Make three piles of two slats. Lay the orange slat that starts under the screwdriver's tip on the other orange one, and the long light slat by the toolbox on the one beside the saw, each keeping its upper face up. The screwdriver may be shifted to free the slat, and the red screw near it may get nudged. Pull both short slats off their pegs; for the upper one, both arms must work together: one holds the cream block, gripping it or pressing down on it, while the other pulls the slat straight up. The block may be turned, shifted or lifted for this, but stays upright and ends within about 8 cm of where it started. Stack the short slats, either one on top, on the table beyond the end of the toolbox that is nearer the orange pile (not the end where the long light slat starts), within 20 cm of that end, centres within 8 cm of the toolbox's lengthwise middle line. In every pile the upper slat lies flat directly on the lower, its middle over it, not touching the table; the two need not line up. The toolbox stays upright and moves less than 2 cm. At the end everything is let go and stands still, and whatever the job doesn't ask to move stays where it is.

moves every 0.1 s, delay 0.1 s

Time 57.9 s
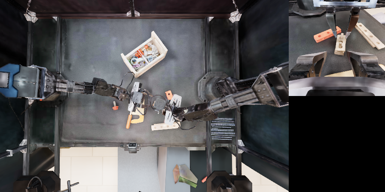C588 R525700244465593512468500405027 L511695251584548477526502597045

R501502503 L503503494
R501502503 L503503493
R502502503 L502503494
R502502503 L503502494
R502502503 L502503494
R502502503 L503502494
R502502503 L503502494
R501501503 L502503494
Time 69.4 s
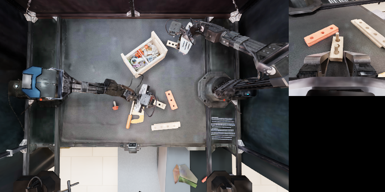C588 R543697331467594509470498405027 L519703247582548470534501594027

R486495519502500503490
R486495516502500502490
R488496512503500502490
R491498508503500502490
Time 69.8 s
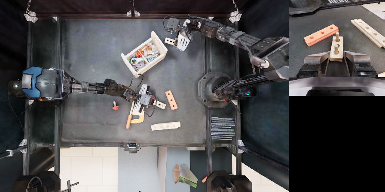C588 R540698336467594509470498405027 L519703247582548470534501594027

R492500505502500502490
R492501504
R492500503502499502490
R492497503502499503490
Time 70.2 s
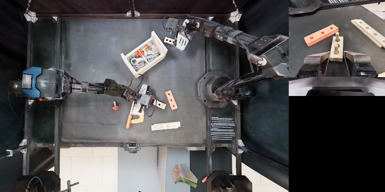C588 R540700337467594510469499405027 L519703247582548470534501594027

R492495502502499503490
R494496501
R495495501
R495496501
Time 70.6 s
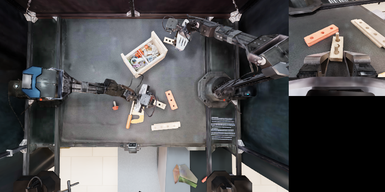C588 R539700337466593510470499405027 L519703247582548470534501594027

R494495502
R494495502
R494494502
R494494502
R494494502
R494494502
R495495501
R495495502
R494499501
R494503501
R494504501502500501490
R494503501
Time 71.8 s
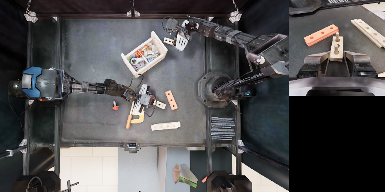C588 R540702337466593510470500405027 L519703247582548470534501594027

R493502501
R493501500
R493498500502499502519
R493498499501499502519
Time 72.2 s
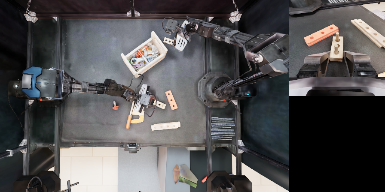C588 R540704338466593512469501405029 L519703247582548470534501594027

R493498499501499501514
R494498498
R495499498
R494498498
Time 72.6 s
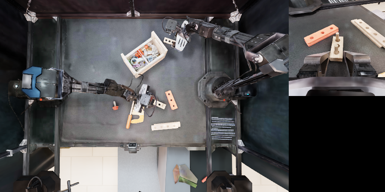C588 R539704338465593512469501405043 L519703247582548470534501594027

R495498498
R494498498
R494498498
R494498498
R495498498
R496488494
R498478489
R499471479
R499468471502499502500
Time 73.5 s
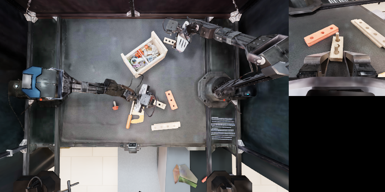C588 R541701336467594511469500405044 L519703247582548470534501594027

R498471468502499503500
R498476465502499503500
R498480462
R498483459
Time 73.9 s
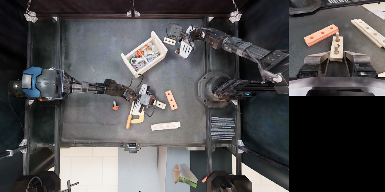C588 R543694325466593512468500405044 L519703247582548470534501594027

R496485458501499501500
R495487458
R495488458
R493489457
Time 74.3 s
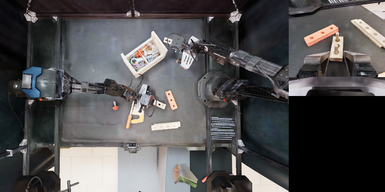C588 R544691310467594512466500406044 L519703247582548470534501594027

R492490457501499502500
R492492457
R490493457
R489494456
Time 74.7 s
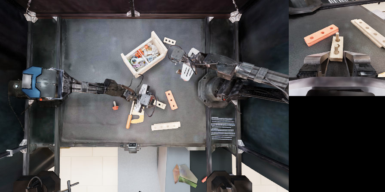C588 R543689296467593513465500406044 L519703247582548470534501594027

R489494457
R487495457501498502500
R487496457
R486496457
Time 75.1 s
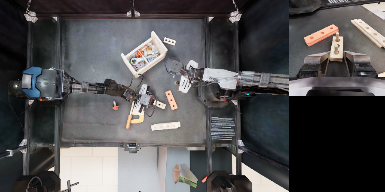C588 R541688282467593513463500407044 L519703247582548470534501594027

R484497457
R480496457500498501500
R478495457
R476496457
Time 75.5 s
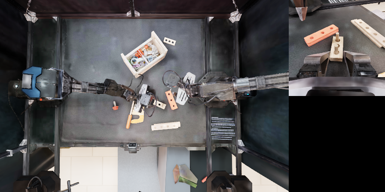C588 R538689268468594513463501407044 L519703247582548470534501594027

R476498458500498502500
R476498460500498502500
R476500462
R476501463499498503500
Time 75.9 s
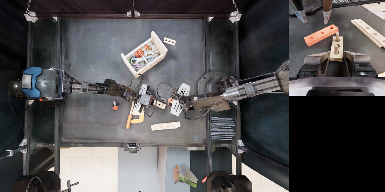C588 R532691256469594514462501407044 L519703247582548470534501594027

R482499473499498503500
R484501478499498503500
R485505481
R487508484499499502500
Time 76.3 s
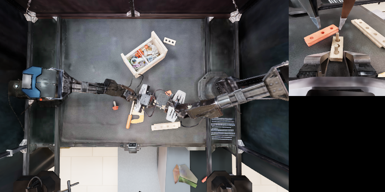C588 R528694249468594515463502407044 L519703247582548470534501594027

R491508487499498503500
R493505490499498503500
R495504491499498502500
R497505492
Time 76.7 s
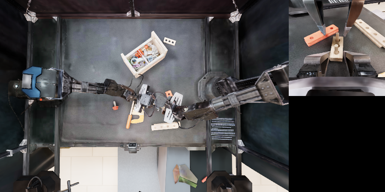C588 R525697247467593515462501407044 L519703247582548470534501594027

R497505493
R498505493
R498505494
R498504494
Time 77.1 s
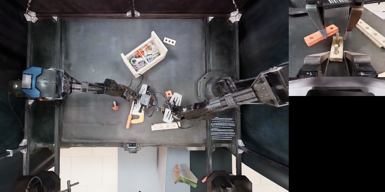C588 R525700247468593515462501407044 L519703247582548470534501594027

R498503494
R498500494
R499499493
R499498494
